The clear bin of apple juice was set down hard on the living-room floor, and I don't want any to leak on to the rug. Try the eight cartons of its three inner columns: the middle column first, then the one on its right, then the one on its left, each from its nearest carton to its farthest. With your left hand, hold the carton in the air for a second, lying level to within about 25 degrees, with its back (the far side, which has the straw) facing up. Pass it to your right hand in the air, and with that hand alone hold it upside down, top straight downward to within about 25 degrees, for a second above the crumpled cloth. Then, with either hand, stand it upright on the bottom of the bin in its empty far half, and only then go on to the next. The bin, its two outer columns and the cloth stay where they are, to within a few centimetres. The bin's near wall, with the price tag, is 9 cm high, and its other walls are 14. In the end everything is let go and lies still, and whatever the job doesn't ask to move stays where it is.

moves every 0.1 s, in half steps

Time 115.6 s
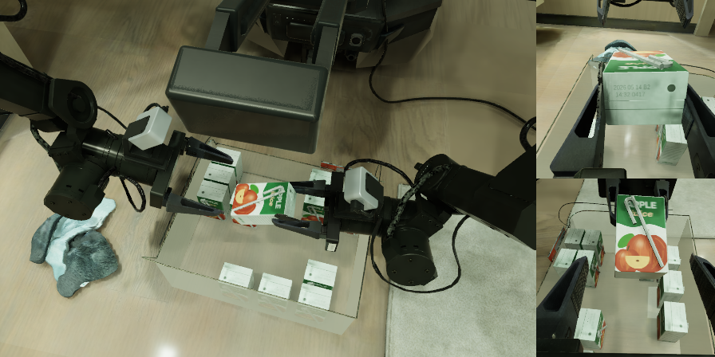C559 R484627323595526482482500402080 L503635318401507514513490599050

R413468514504502516500 L502520491530476446490
R419464513504500516500 L502518491533470441490
R419466513504502516500 L503518493533466441490
R419466513502502516500 L503518493532460443490
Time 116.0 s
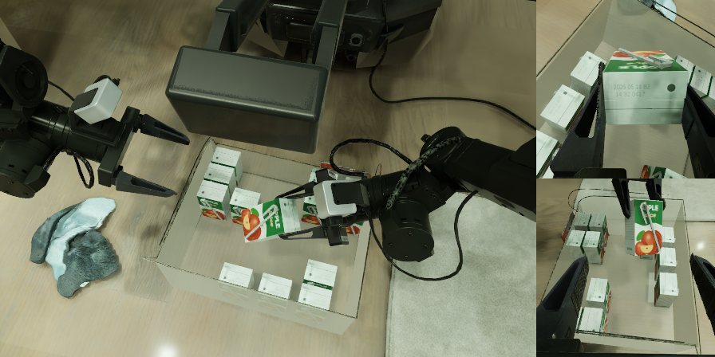C559 R469620326593533483482500402080 L504641315412548497480469593050

R420466511502502518500 L501518494530458446490
R436476507504502516500 L499518494525452449490
R453484503503502512500 L498520492521450450490
R474496502504502507500 L496522491517444451490
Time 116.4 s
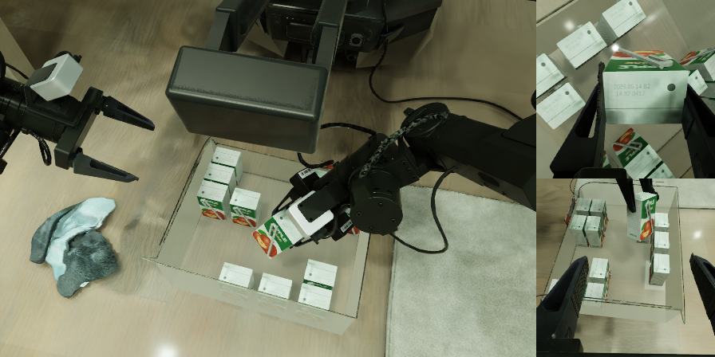C559 R459614328590539483482499402080 L507647313443580481436471571050

R488502501503500505500 L496524493515442451490
R494504499 L494524493510442455490
R496504501 L494524493504442456490
R496504501 L494518493500454467490
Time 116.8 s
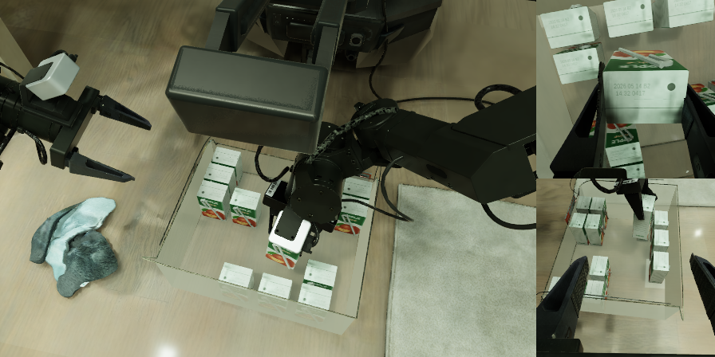C559 R458614327590540483482499402080 L507652311482594470407494537050

R496504501 L491512498501468477490
R496504501 L495506497499484488490
R498504500 L497500497499494496490
R498502500
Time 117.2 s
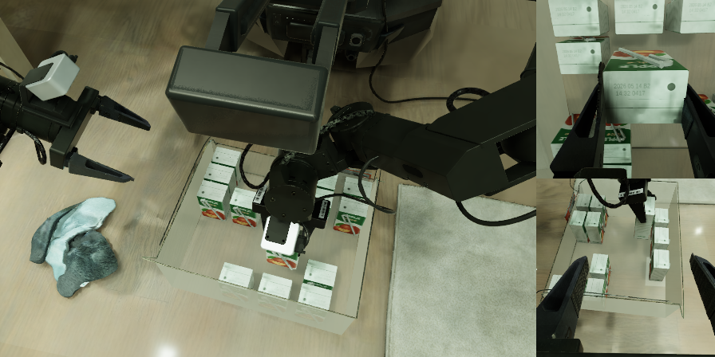C559 R458614327590541483482499402080 L507654311492595469404501528050

hold
hold
hold
hold
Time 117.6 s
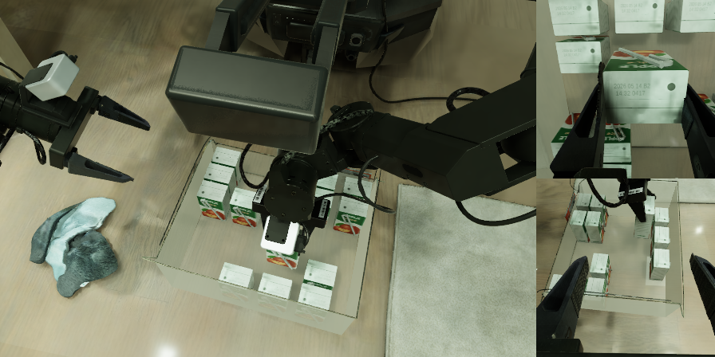C559 R458614327590541483482499402080 L507654311492595469404501528050

L500514498
L499530496
L501564496
L503590495
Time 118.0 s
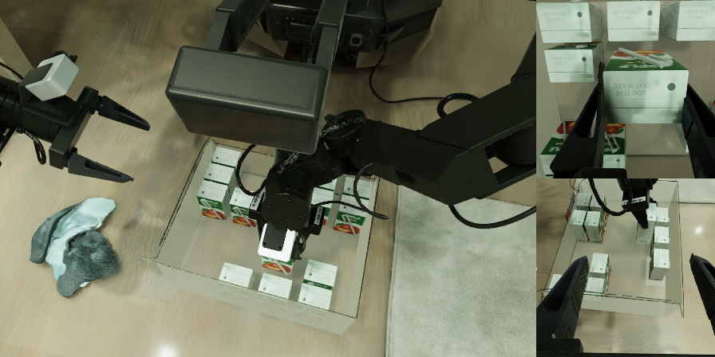C559 R458614327590541483482499402080 L505660310490595469404499527050

L507596496
L505586495497500497490
L504562493
L501542494
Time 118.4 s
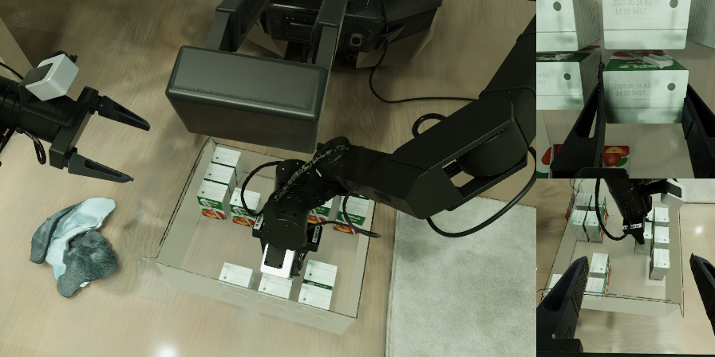C559 R458614327590541483482499402080 L506675310492595468404501527050

L503526493
L503518495
L503512497
L504508499
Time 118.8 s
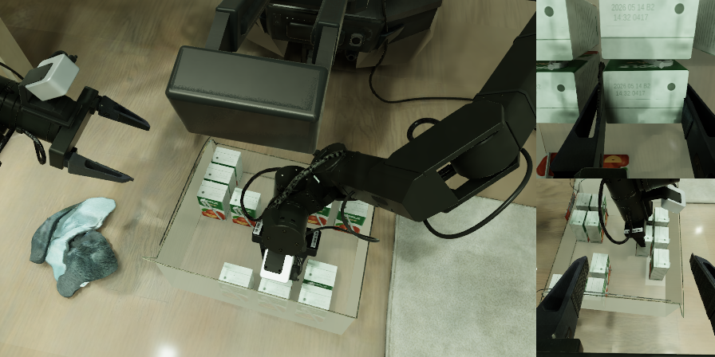C559 R458614327590541483482499402080 L506677309493594468404501526050

L504506499
L504504499
L504504499
L504504499
L504504499
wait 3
L500498502500502502514
L499496502500502502509
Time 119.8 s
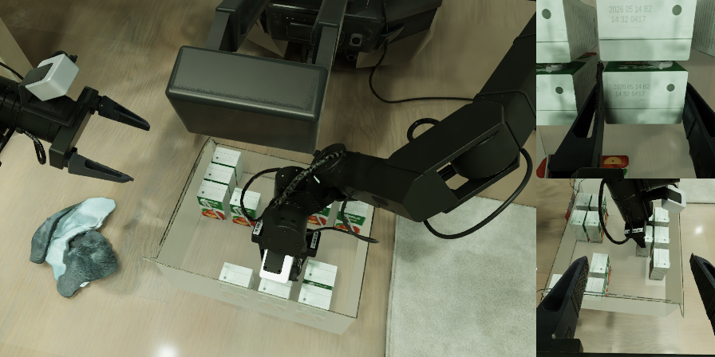C559 R458614327590541483482499402080 L505677309491594468404500527056

L500482500500500500505
L503470503
L502440508
L497420515
